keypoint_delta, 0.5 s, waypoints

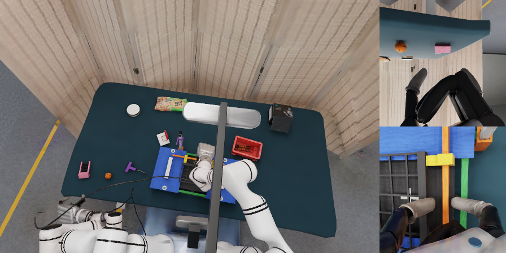R 59 1107 400, -26 96 -13, 18 18 97, 21, tips 14 96 116, 4 119 150, -8 77 94, -25 82 78, -43 75 77. L -507 1117 209, -11 43 90, -99 0 -12, 59, tips 24 87 128, 44 136 145, 34 76 79, 51 74 70, 61 80 51. Camera 1205, 2 89 46, 100 -2 0

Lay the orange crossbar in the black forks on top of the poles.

R499520499500500505499498496t500500500i500500500 L500500500494500500506500501t500500500i500499500
